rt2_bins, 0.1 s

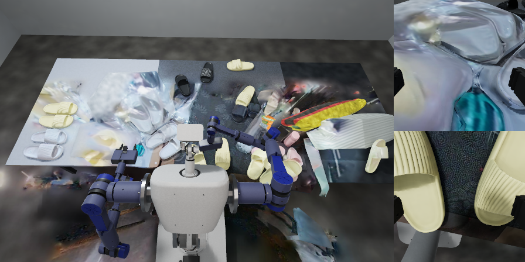R 354 -123 139, 1 -4 -100, 17 -98 4, 82. L 383 437 143, 94 1 -35, 0 -100 -2, 82. Camera -183 -27 1412, 48 0 -88, 1 -100 1

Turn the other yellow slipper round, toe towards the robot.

0 131 140 128 127 129 91 0 128 128 128 128 128 128 0
